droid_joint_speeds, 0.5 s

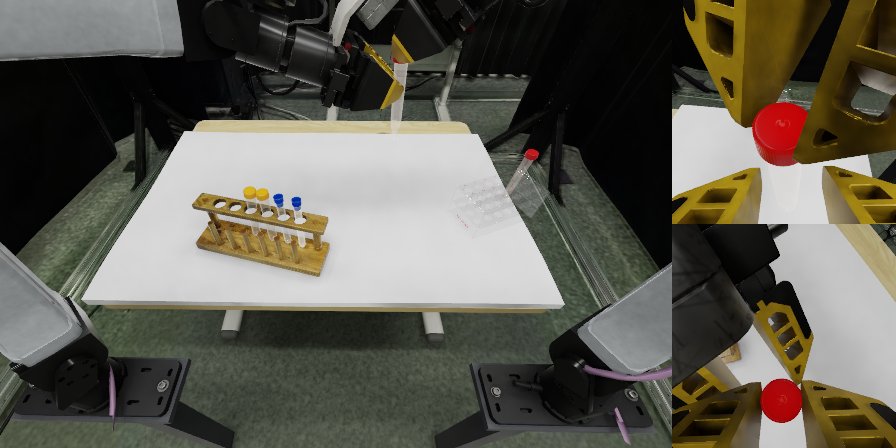R joints 27 91 110 -74 -21 -28, 298 -92 328, 31 57 -76, 88 -48 1, 20. L joints -41 96 83 -15 39 16, 294 -79 285, 11 -93 -36, -99 -13 3, 31. Camera -104 -18 466, 66 2 -75, 2 -100 -1

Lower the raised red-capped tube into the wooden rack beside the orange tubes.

[0.00, 0.00, 0.00, 0.00, 0.00, 0.00, 0.85, 0.00, 0.01, 0.02, -0.01, 0.00, 0.01, 0.89]
